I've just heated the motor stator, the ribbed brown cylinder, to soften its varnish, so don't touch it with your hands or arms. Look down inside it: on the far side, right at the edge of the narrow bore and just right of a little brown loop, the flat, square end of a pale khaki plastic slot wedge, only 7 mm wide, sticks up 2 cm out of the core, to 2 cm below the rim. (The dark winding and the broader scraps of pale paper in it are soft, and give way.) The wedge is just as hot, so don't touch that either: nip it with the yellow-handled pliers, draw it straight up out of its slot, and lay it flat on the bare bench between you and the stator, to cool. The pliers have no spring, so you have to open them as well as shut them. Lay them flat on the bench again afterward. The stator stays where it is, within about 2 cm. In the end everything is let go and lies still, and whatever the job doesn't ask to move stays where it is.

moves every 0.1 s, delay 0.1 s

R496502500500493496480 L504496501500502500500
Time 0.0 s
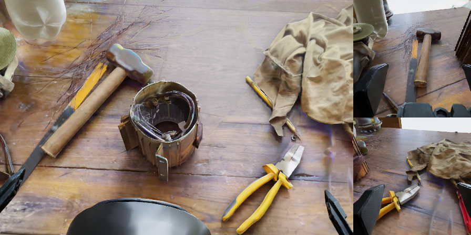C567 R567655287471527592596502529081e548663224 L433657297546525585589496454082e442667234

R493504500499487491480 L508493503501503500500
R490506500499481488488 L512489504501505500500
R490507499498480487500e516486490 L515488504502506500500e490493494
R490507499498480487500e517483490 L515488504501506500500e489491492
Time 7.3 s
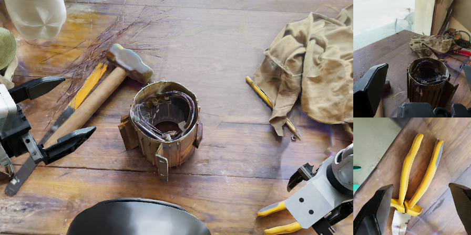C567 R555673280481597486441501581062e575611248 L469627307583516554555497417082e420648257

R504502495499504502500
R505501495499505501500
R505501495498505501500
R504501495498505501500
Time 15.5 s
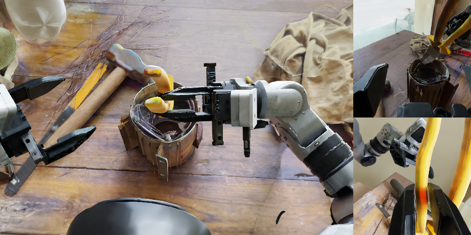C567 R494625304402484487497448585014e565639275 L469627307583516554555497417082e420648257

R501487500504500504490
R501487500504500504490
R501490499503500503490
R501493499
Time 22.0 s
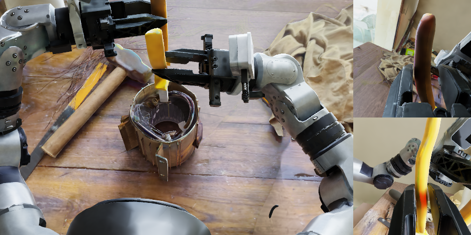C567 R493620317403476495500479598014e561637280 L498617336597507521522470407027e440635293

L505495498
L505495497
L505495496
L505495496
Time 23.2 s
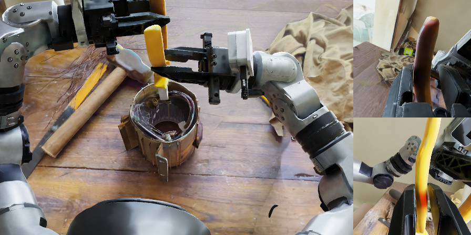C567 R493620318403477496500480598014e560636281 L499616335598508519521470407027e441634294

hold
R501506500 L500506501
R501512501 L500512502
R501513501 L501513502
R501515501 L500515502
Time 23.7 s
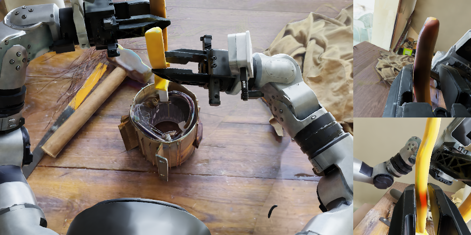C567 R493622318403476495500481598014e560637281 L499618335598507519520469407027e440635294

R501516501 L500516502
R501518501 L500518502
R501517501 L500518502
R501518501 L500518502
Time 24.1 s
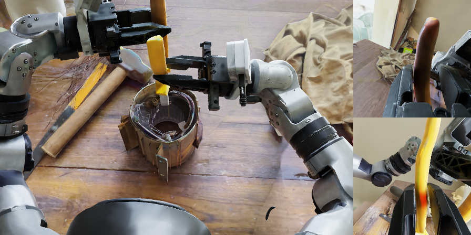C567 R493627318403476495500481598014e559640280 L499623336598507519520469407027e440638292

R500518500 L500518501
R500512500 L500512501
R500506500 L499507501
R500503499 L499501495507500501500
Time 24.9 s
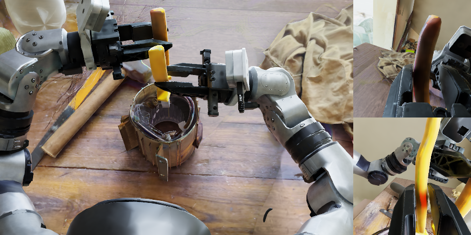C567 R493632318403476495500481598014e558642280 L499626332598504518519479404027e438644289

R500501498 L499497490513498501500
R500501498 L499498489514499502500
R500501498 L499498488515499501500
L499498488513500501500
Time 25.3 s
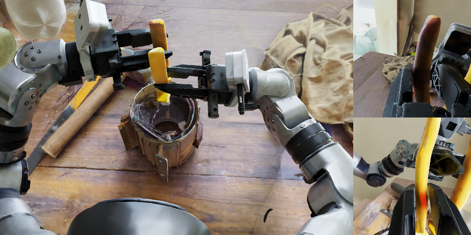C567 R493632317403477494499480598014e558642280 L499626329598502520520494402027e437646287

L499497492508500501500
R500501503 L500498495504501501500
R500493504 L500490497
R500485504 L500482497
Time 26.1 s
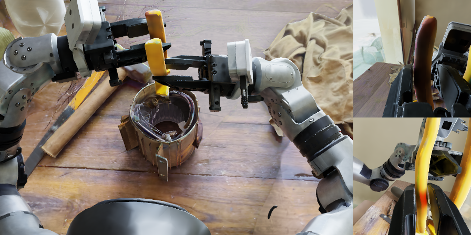C567 R493622316403477493498477597014e560637280 L499615327598498522522504402027e437643288

R501461496496502500490e506486499 L500459489501502492500
R501462489496502501490e509488496 L500461482501502492500
R502464478497502501490 L501464471501502492500e508494508
R503466472 L501466464502502492500e509495508
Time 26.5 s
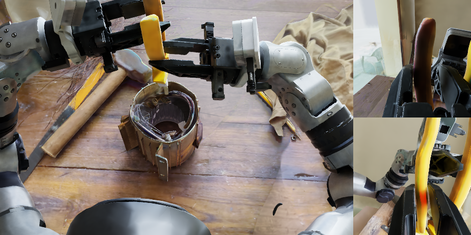C567 R493608313403477493498478598014e563632280 L499601324597488521522503402027e438638292

R502478481 L501479473502502495500
R500490493 L500491486
R501498504498502501490 L500499497
R502499505 L501501498
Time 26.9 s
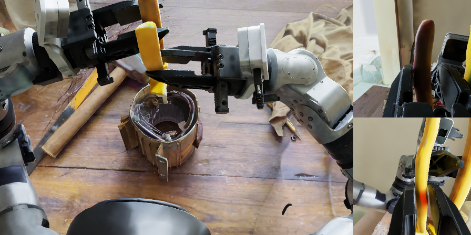C567 R493602306403477493498478598014e566628277 L499594317596482521522504402027e441637293

R502499506 L501501499
R502500506 L501501499
R502500506 L501501499
R502500505
R504500500498505500490 L504501494499504499500
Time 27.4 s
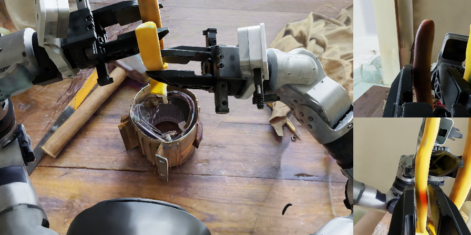C567 R493602306403477493498478598014e567628276 L499594317596482521522504402027e441637293

R506499495498507500490 L508501489499506498500
R508499490499509500490 L510501484500507498500
R508499489499509501490 L510501483500507498500
R508498488500509501490 L510500482500508498500
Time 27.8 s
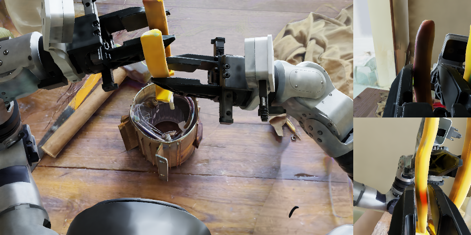C567 R495602303402478500504480598014e570627272 L501594314597481516517503401027e442638294

R507498488500508501490 L510500482500508497500
R507498488500508501490 L509501483500508497500
R508498488499508502490 L509501483500507497500
R508498488499509502490 L510501482499507498500
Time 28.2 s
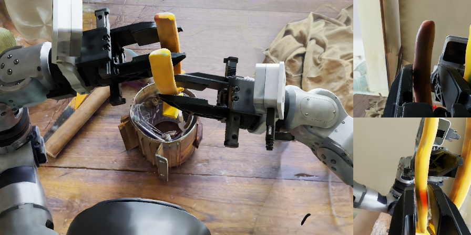C567 R497602298403478508513480597014e574625264 L504594308597477508509502400027e445640294

R508497489500509502490 L510500483499507497500
R508497489500509502490e507494475 L510500483499508497500
R508497489500508502490e505492474 L510501483500508497500
R507502491500507502490 L508507486500506499500
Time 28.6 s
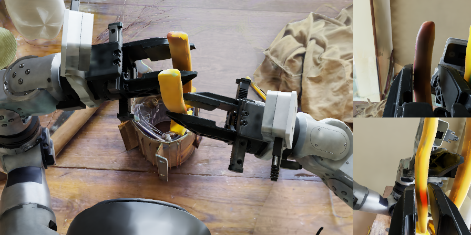C567 R499602293404478517522481596014e576622255 L507594303597475501501501400027e447641295

R505507494501506501490 L506511489500505501500
R505510495501505502490 L505515490499504503500
R505512496501506501490 L505516491499504503500
R505513496501506501490 L505517491499504504500
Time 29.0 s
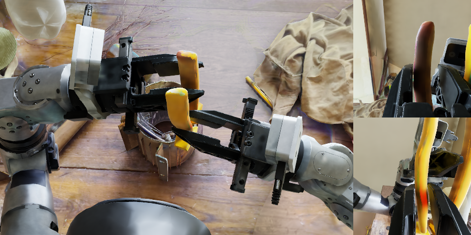C567 R501605290405477523527482595014e577621248 L509597299597475496496501400027e448644294

R505512497501505501490 L505516492500504503500
R503512499501504501490 L504517494500503504500e505509497
R502514502501503501490 L502519498500502505500e503510496
R502517503 L501522499500501507500
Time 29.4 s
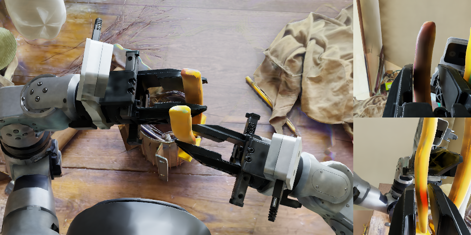C567 R501609288406477526531480593014e577623245 L510601297597477493493501400027e448647293

R502519503 L501524500500501508500
R502520504 L501524500499500508500
R501519504 L501524500499500507500
R501517504 L501522500499500507500
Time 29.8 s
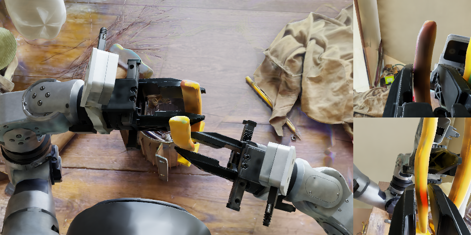C567 R501615288406477526531479593014e577629245 L510607297598483492492501400027e448649291

R501517504 L501522500500500507500
R501518503 L501522500500501507500
R501519502 L501523499500501507500
R501520502 L501523499499501507500
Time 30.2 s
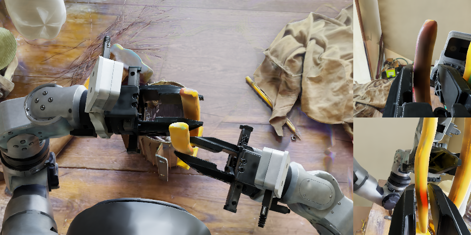C567 R501620289406477526531479593014e576634245 L510613297599489493493501400027e446651289

R501519502 L501523499499501507500
R501519502 L501523498499501507500
R501517501 L501520498500501506500
R500517501 L500520498500501506500
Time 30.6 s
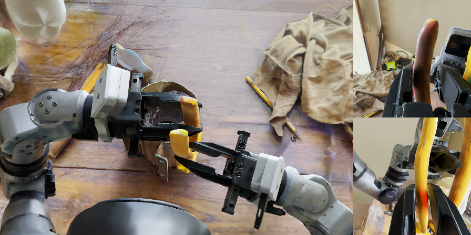C567 R501626289406477526531479593014e575639244 L510619298600496494494501400027e445653287

R500517501 L500520498500501505500
R500519501 L500522498500501506500
R500519500 L500521497500502506500
R500517500 L500519497500502505500
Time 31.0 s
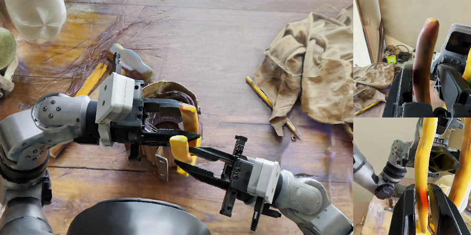C567 R501632289406477526531479593014e573643243 L509625298600501494494501400027e443655285

R500517500 L500519497499502503500
R499517501 L500519498
R499513500 L500515497
R499512500 L500514498
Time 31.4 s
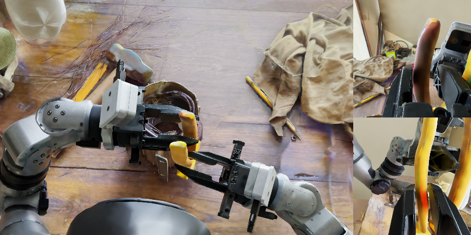C567 R501637290406477526531479593014e571647242 L509630298600504494494500400027e442657282

R499513499 L500516497499502502500
R499512498 L502516502494502506500
R498509496 L504514507489502509500
R498505494 L503511507489501508500
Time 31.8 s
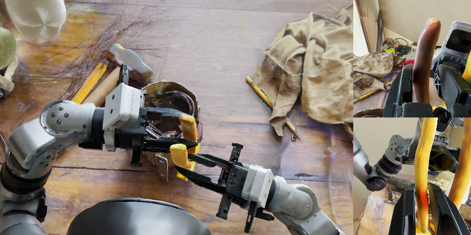C567 R501641291407476528533479592014e570649242 L510634299599507493493498400027e441658280

R496504491 L502513508487500509500
R495503488499497501490 L502514511486500510500
R495503488499497501490 L502514511488499509500
R493504483499496501490 L499516507490498509500
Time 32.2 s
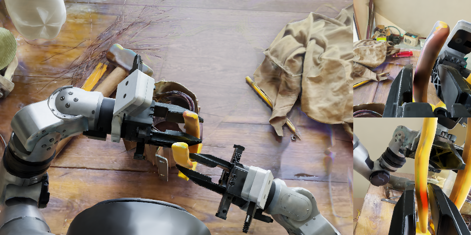C567 R502643291408477531536481591014e570650240 L511636301598516488490485402027e443654285

R492505480500496501490 L498518502493498510500
R493502481500496502490e495506488 L498514502495499508500
R493501481501496502490e494506488 L497513499497499507500
R493501481501496502490 L496512497499499507500
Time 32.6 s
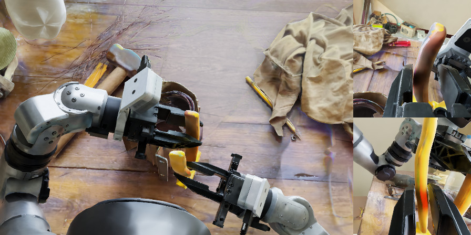C567 R501646289408478532536483592014e569650238 L511640300596523486491478403027e443653286

R492502480501495502490 L496512495500499507500
R492502481500495502490 L496512495499499507500
R492503482499495503490 L496512496498499507500
R493504483499496502490 L496513497498499508500e491493499
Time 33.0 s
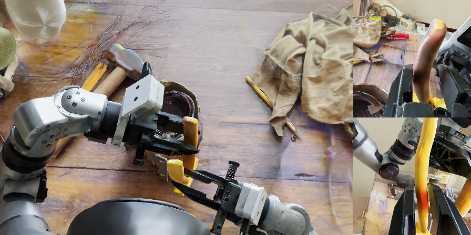C567 R500647286408478532536483592014e567652235 L510643298594530484491477403027e442652286

R493503484499496502490 L497512498498499507500e490492499
R494502485499496502490 L498508499499499505500
R494500486498496503490 L500506499497499504500
R494499485497496503490 L499506499496499505500
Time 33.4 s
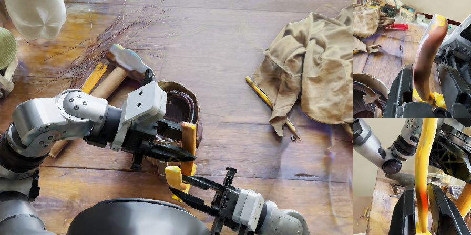C567 R499649284408477532536484592014e567652234 L509646297592536484492476403027e440650287

R493499484496496503490 L498507498496499506500
R493499484496496503490 L497506498496499506500e493490501
R493498484496496503490 L497506499496499506500e491488501
R493497485497496503490 L498505500496499504500
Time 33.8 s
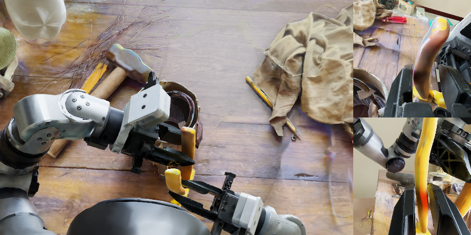C567 R499650283408477533536488592014e566652232 L508647295589542482493473404027e440648288

R494490486498496503490 L500497500497499501500
R493484486499496502490 L499490500
R494485487499496502490 L498491501e495489502
R495489489499496503490 L498496503e494492500
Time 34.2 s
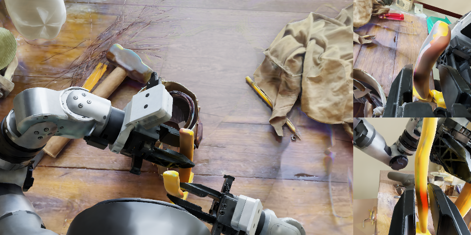C567 R498648282408478533536489593014e567651232 L508645294588544480492471405027e438645289

R496493490499496503490 L499500504
R496494490499496503490 L500501504
R496495490499496503490 L499501504
R496495490499496503490 L499501504
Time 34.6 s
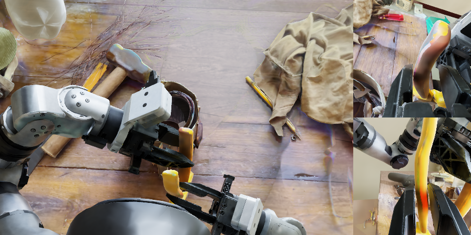C567 R498647282408478533536490593014e567650232 L508645294588543480493470405027e437643289

R496495491500497503490 L499501504
R497496494 L499501503
R499498496 L499501502
R499499498
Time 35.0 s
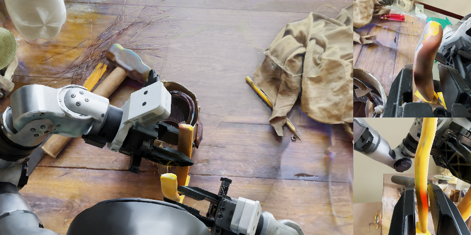C567 R497646280408476531534492594014e567650231 L508645295588544481494470405027e437643289

hold
hold
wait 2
R501499500504500498490 L501494498505500496500
R503498501507500496490 L501489496511500492500
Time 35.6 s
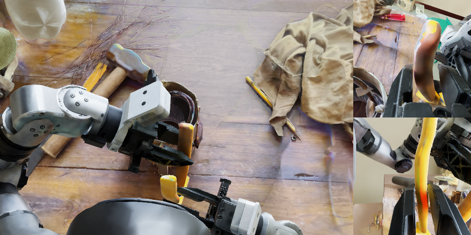C567 R497646279408475531534491594014e567650231 L508645295588543481494470405027e437643288

R504497502510500495490 L501485493516501489500
R504496503511500495490 L501484491518502489500
R504496503512500495490 L501484491519502489500
R505497504512501495490 L500486490518502489500
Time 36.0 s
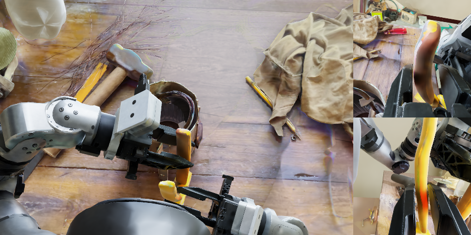C567 R498645279406477527531479593014e568650232 L508640293593534486491485401027e435646285

R506498505512501495490 L500487490518502489500
R506498505511501495490 L500488490518502489500
R506498505511501494490 L501489489519502489500
R505498505511501494490 L501490489519502489500
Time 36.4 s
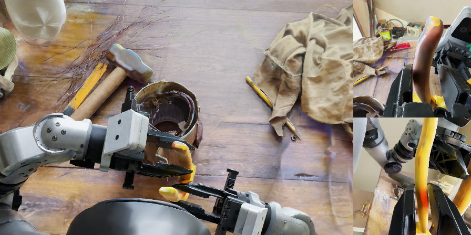C567 R499643280405479523529465589014e569649234 L508637290597523490489505401027e433650281

R510501506507502492490 L496491492513501493500
R515503506503503489490 L492492496507501497500
R519505507500505488490 L488493499503501499500
R515502507499504491490e507483494 L491495499e490494492
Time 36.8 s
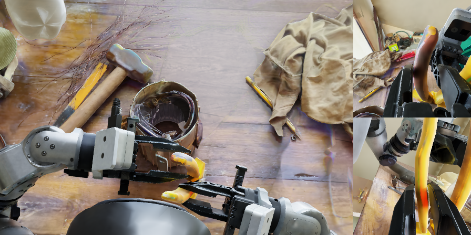C567 R502645280403489522525455586014e571645234 L506633288598516492489520403027e431653276

R515500507499504492490 L490495499e489492491
R516501507499503491490 L489494499
R518504507498503488490 L487492499
R515502508499503491490 L489494500
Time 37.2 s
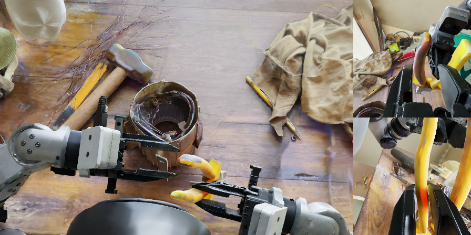C567 R507646280403501524521454587014e574638232 L502632288598516492488521403027e428650274

R515502508499502492490 L489493499
R515503508498502492490 L488493499
R517505508497501490490 L486491499
R517505508497501490490 L486492499
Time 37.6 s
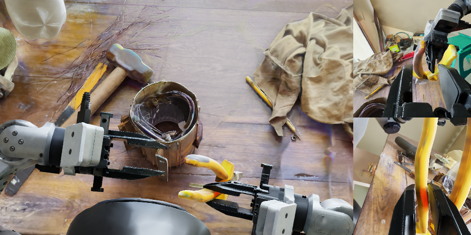C567 R511648280404513523515455588014e575632232 L498629288598516491488521403027e426649272

R516504509498501491490 L486491499
R516504509498501491490 L486492499
R515504509498501491490 L486491500
R516505509498501491490 L486492500
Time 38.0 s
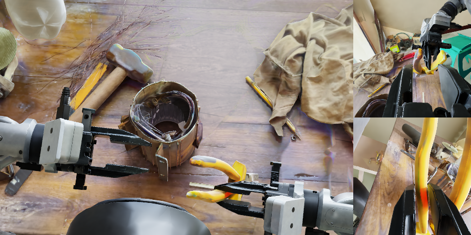C567 R515651281405525520508458590014e576626233 L493625287598516491488522403027e424647270

R512503509499502493490 L489494500
R513503510498502493490 L489494500e494493492
R513504509498501492490 L488494500
R516506510497501490490 L486491500
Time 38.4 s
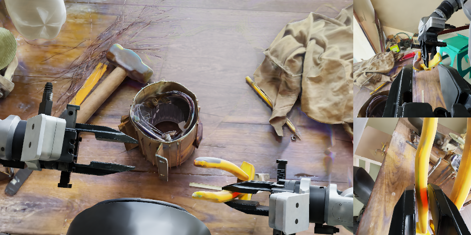C567 R519652281407534517502460592014e576622235 L489623287598516491488521403027e422645269

R516506510497501490490 L486490499
R513504510498502493490e500497503 L489493500
R512504510499502493490e500498503 L489494500
R513505510499501492490 L488493500
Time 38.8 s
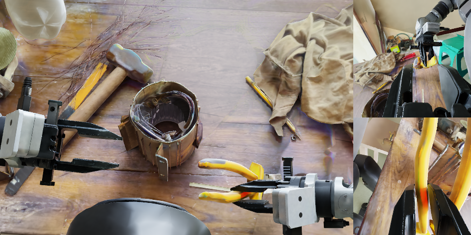C567 R522655281411543513496464593014e576620236 L485620287598515491488522403027e420642267

R515507509498501490490 L486492500
R516506510498501490490 L485492500
R513504509498502492490 L489495500
R514505510499501490490 L494498501
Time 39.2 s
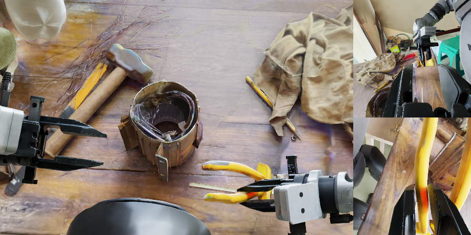C567 R525657281415552508489468594014e576618238 L480616287598515491488522403027e420641266

R515507510498501489490 L498501502
R517510511498500486490 L499502502
R517513510497500485490 L499502502
R517515509497500484490 L499502502
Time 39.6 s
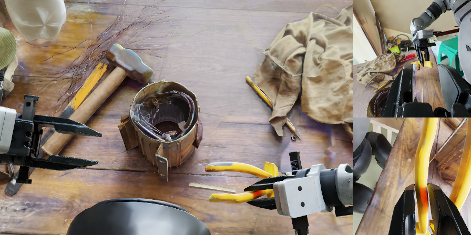C567 R529660282422562503482472594014e576615241 L480616287598515491488522403027e419640266

R517515508497501485490e499496508 L499502502
R517517507497502485490 L500502501
R516519505496502484490
R514518505497501484490
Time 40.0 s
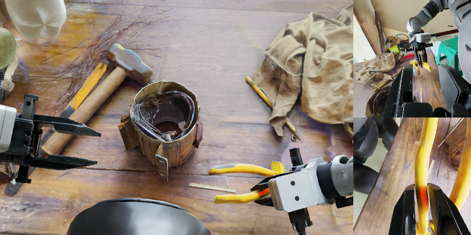C567 R532664283433574499474479594014e576614244 L479616287598515491488520403027e419640266

R513518504497501483490
R512519504497501483490
R512519505498501483490
R511519505498502483490
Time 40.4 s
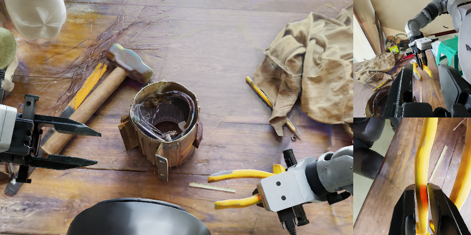C567 R534670283446584493468487594014e577619246 L479616287598515491488520403027e419640266

R512519505499502483490
R511518505499502484490
R511513505500503488490
R511512506501503489490
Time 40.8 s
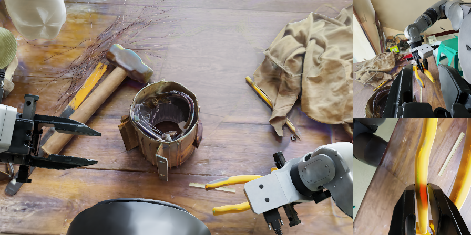C567 R535676282460591489463494593014e577624249 L479616287598515491488520403027e419640266

R510511506501503490490
R509511507502503490490
R509510507501503491490
R509509507501503491490
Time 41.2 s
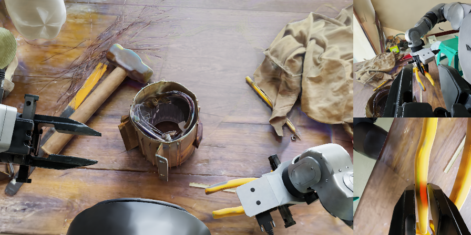C567 R536680282468594489462498592014e577627251 L479616287598515491488520403027e419640266

R508508508502503492490
R509507507502503493490
R508506507502504495490
R507505508502504497490
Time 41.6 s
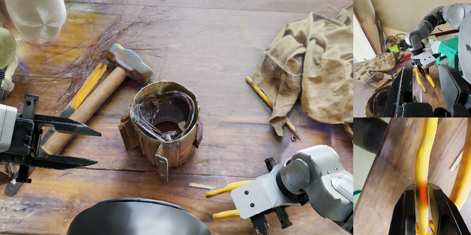C567 R536683282474596488461501592014e576629253 L479616287598515491488520403027e419640266

R507504508502504497490
R507505508502504498490
R507505508502504498490
R507505508502504498490
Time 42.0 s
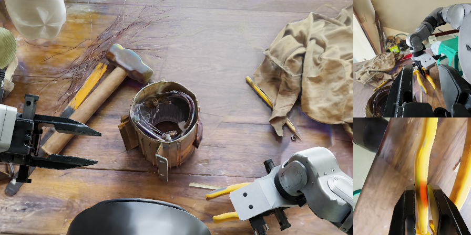C567 R537685281475596487461502592014e576631253 L479616287598515491488520403027e419640266

R506505508502504498490
R507505508502504498490
R507505508502504498490
R507505508502504497490
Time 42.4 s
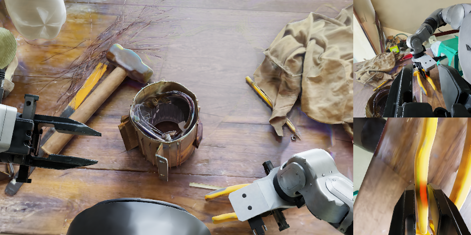C567 R537687281475596487461502592014e576632253 L479616287598515491488520403027e419640266

R506505508502503497490
R507505508502504497490
R508503509503504498490
R508502507502504498490
